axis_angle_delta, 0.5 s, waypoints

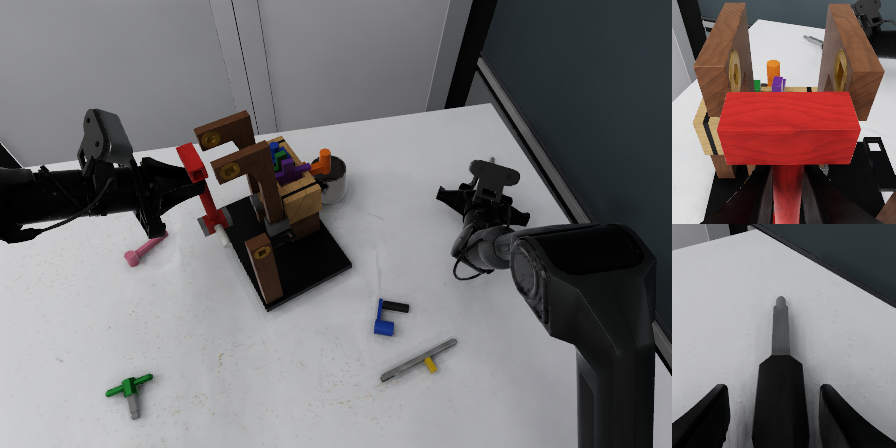R 546 -425 29, 77 -48 -41, -53 -85 -1, 43. L 487 82 216, 34 -86 -38, -93 -37 0, 16. Camera 81 -54 646, 57 -9 -81, -16 -99 0

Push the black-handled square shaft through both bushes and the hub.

right position: 1.2 -1.0 -1.3; rotation: 0.28 0.92 0.26 1.2; gripper: 4.4
left position: 0.0 0.0 0.0; gripper: 0.0
